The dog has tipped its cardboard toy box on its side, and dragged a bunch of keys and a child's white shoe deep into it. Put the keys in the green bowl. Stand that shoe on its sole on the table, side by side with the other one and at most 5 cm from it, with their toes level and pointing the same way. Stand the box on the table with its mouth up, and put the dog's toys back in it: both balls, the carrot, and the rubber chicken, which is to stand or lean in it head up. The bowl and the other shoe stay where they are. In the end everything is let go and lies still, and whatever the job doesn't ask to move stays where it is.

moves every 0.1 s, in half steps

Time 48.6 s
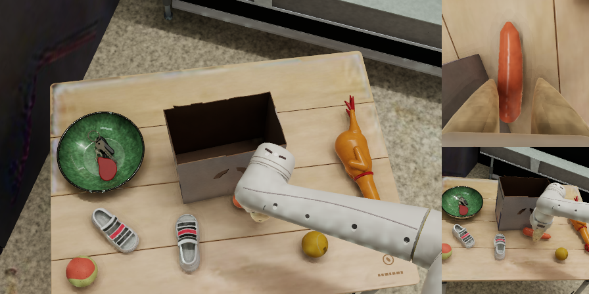C568 R520806341502599512492512401058e585690281

R502508502
R502510502
R502512502
R502508502
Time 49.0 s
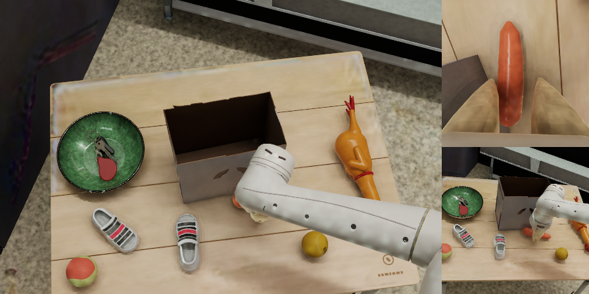C568 R521808341502599512492512401058e585691282

R500504500500500500460
R502500500500500500460
R502500500500500500460
R502500500500500500465
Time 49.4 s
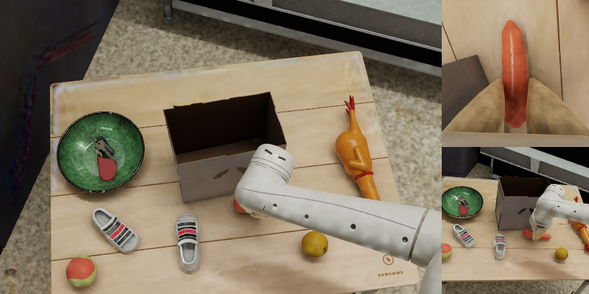C568 R520808341502599512492512401036e585691282

R502500500500500500465
R502500500500500500466
R500490500
R500480500
R500484500
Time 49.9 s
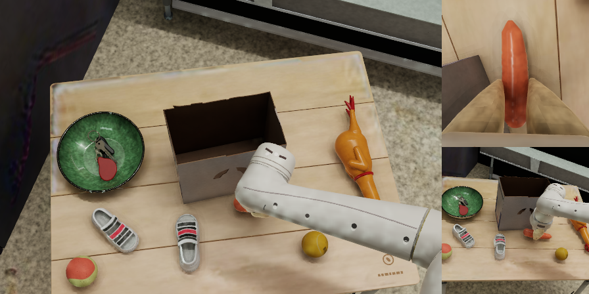C568 R521807341502599512492512401035e585690281

R498492500
hold
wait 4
R504488499498502500490e499492496
R515456496493502495490e494470489
